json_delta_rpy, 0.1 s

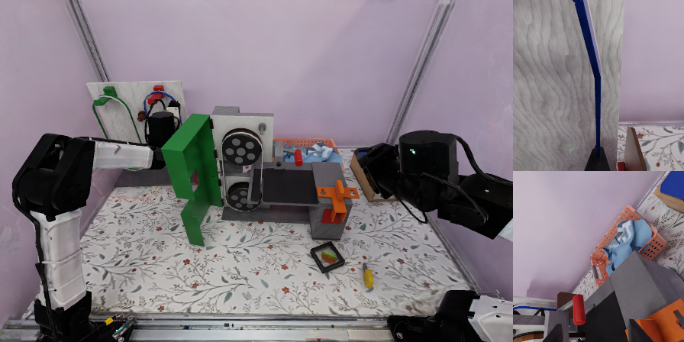R 285 -244 295, 93 18 -31, -17 -56 -81, 49. L 589 278 207, 98 2 -20, 1 -100 -6, 2. Camera -174 6 647, 77 1 -64, 0 -100 -1

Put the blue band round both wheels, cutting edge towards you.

{"left": {"position": {"x": 0.3, "y": 0.3, "z": 7.5}, "rotation": {"roll": -0.8, "pitch": -0.1, "yaw": 0.3}, "grip": 0.00}}
